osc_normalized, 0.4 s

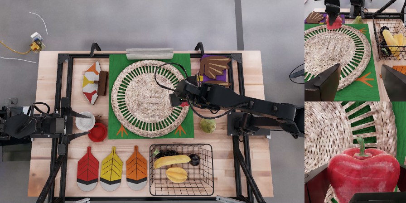R 132 -147 147, 25 26 -93, 25 -95 -20, 65. L -2 221 306, 0 -87 -49, -100 0 -1, 45. Camera -2 -3 920, 13 -1 -99, 0 -100 1

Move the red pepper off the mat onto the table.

[-0.003, 0.001, 0.188, 0.000, 0.000, 0.000, 0.37, 0.000, 0.000, 0.000, 0.000, 0.000, 0.000, -0.15]
